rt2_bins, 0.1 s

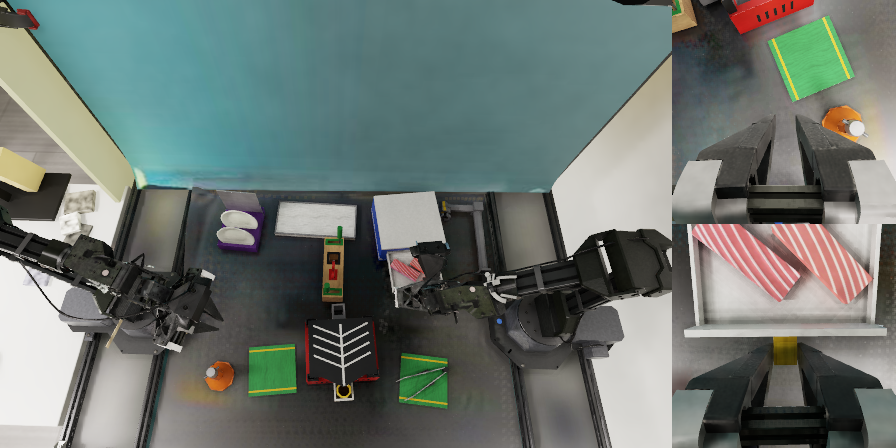R 64 -198 58, 33 6 -94, 13 -99 -2, 16. L -59 251 213, -15 -55 -82, -97 26 0, 14. Camera -232 8 1034, 44 1 -90, 4 -100 1

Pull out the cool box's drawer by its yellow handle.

0 126 127 127 127 128 128 255 128 128 128 128 128 128 191
